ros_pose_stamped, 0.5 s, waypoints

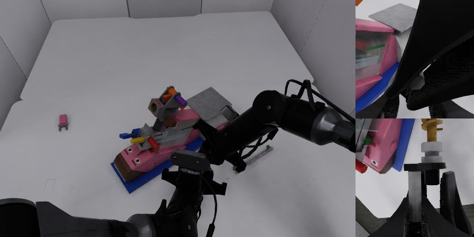R 299 -39 182, 8 56 -83, -56 -66 -50, 10. L 303 -44 145, 82 -36 -45, -37 -93 5, 29. Camera 7 37 688, 63 -5 -77, -8 -100 0
right_pose: {position: {x: 0.2986, y: -0.0390, z: 0.1820}, orientation: {x: -0.909, y: 0.293, z: 0.050, w: 0.291}}
right_gripper: {position: 0.0102}
left_pose: {position: {x: 0.3033, y: -0.0440, z: 0.1448}, orientation: {x: 0.838, y: -0.149, z: 0.510, w: 0.123}}
left_gripper: {position: 0.0290}

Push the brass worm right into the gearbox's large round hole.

right_pose: {position: {x: 0.3011, y: -0.0395, z: 0.1817}, orientation: {x: -0.909, y: 0.293, z: 0.049, w: 0.292}}
right_gripper: {position: 0.0000}
left_pose: {position: {x: 0.3039, y: -0.0424, z: 0.1427}, orientation: {x: 0.838, y: -0.147, z: 0.511, w: 0.120}}
left_gripper: {position: 0.0000}
